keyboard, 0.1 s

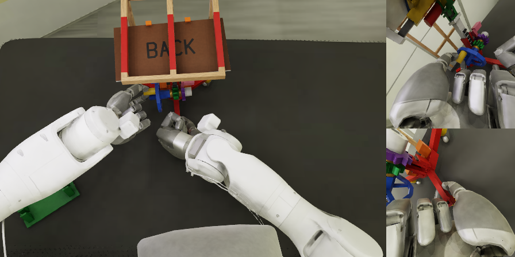R -40 975 354, -2 51 86, 100 -1 2, 12, tips -45 -81 193, -43 -99 194, -28 -73 100, -8 -77 94, 10 -85 84. L -113 861 387, 70 12 71, 0 98 -18, 13, tips -45 82 191, -45 104 190, -28 77 99, -7 79 94, 11 85 83. Camera 1015, 0 95 32, 100 0 0

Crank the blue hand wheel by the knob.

R> e1 x12 L> w2 e1 x13
